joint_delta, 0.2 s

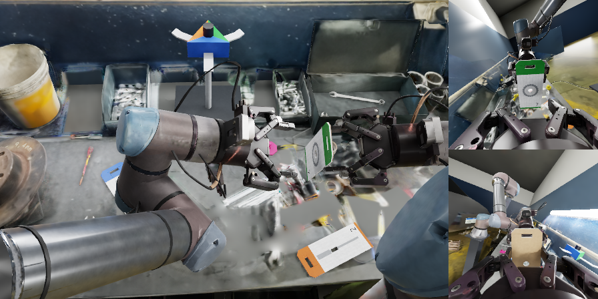R joints 49 -90 112 -37 -39 -8, 398 -206 308, 6 98 -17, 94 0 34, 70. L joints 42 -76 123 -200 -119 -142, 418 -157 276, 16 -90 -40, -93 0 -37, 88. Camera 5 3 847, 59 -4 -81, -3 -100 3

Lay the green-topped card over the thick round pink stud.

R500500500500500500490 L493509503482496475500
